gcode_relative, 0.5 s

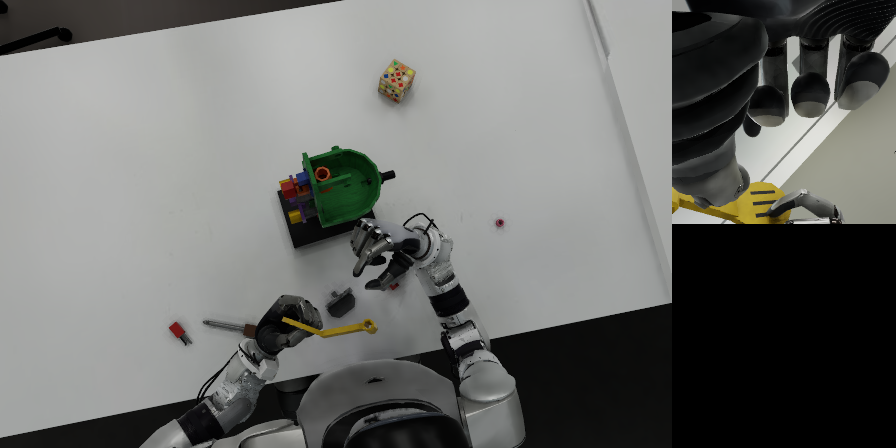R 198 -13 258, -67 74 9, -50 -36 -78, 30, tips -9 -78 133, -10 -121 133, 2 -77 89, 16 -82 84, 33 -86 75. L 149 79 266, -26 -47 85, 86 -51 -2, 5, tips -2 86 129, -5 104 128, 3 80 84, 18 83 80, 32 84 73. Camera 136 38 864, 24 -4 -97, -17 -99 0

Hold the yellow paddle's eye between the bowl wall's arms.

T1 G91 G1 X0.2 Y0.7 Z0.2 A0.0 B0.0 C0.0 S34.3
T2 G91 G1 X22.0 Y-14.7 Z-23.7 A-10.8 B9.9 C-9.1 S0.0
